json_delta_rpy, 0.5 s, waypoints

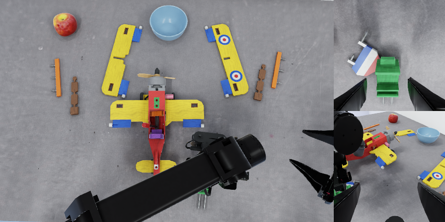R 260 -296 205, 49 78 -38, 85 -53 0, 72. L 208 -109 61, -3 1 -100, -12 -99 -1, 48. Camera 145 -8 766, 32 0 -95, 1 -100 0

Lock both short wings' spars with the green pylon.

{"right": {"position": {"x": -0.5, "y": 0.8, "z": -0.3}, "rotation": {"roll": 0.0, "pitch": 0.0, "yaw": 0.1}, "grip": 0.79}, "left": {"position": {"x": 0.0, "y": 0.0, "z": -36.0}, "rotation": {"roll": -0.4, "pitch": -0.9, "yaw": 0.0}, "grip": 0.52}}
